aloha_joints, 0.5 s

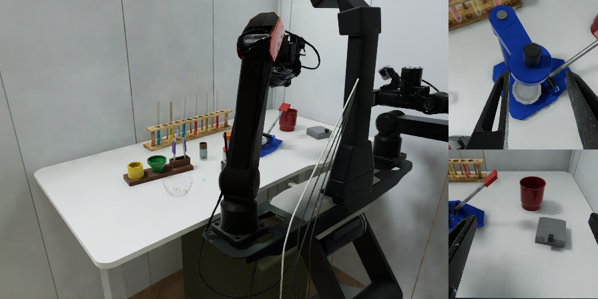R joints -3 1 -1 0 2 -3, 132 -324 227, 100 -1 -8, -1 -100 5, 94. L joints -63 114 -84 3 39 -22, 319 -58 256, 82 -28 -50, -32 -95 1, 44. Camera -496 756 501, 73 -57 -39, -61 -79 0
[-1.092, 1.982, -1.459, 0.053, 0.687, -0.379, 0.46, -0.046, 0.016, -0.017, -0.004, 0.042, -0.055, 0.99]

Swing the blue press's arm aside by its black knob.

[-1.018, 2.112, -1.499, -0.058, 0.635, -0.331, 0.47, -0.046, 0.016, -0.017, -0.004, 0.042, -0.055, 0.99]
